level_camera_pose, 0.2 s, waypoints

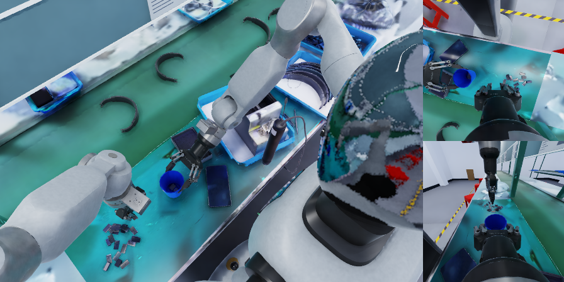R -129 879 381, -62 53 -58, -68 0 73, 73. L -215 855 277, 4 100 5, -54 7 -84, 31. Camera 964, 0 85 53, 100 0 0
R468720345438553442432500573073 L446714319504600505446507416031

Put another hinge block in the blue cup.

R468720345438553442432500573060 L432726298501600501453501412032
